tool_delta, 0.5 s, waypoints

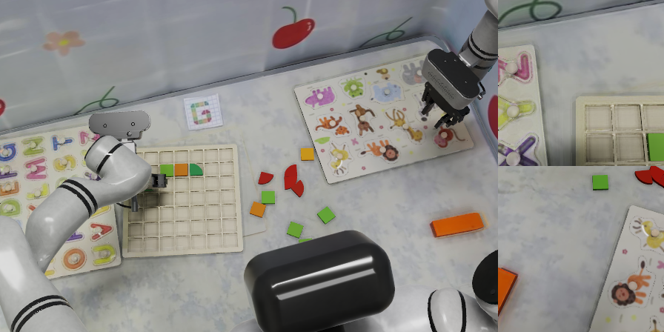R 339 1080 538, -14 98 -10, -60 0 80, 30. L -196 1178 438, -2 97 26, 100 0 6, 23. Camera 1212, 0 93 37, 100 0 0

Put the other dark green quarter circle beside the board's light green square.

R500500500500500500499 L522503512500500500496
